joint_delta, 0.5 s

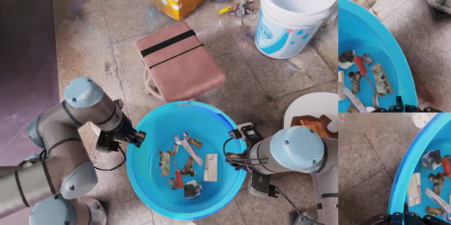R joints -4 -51 -146 -62 84 98, 178 -136 161, 12 19 -98, 20 96 21, 4. L joints 35 -118 140 -120 -99 -43, 245 194 161, -5 -20 -98, 20 96 -21, 4. Camera -2 -11 874, 45 13 -88, 6 -99 -11

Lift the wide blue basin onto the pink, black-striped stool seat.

R520536638322495526496 L495449371679503499496
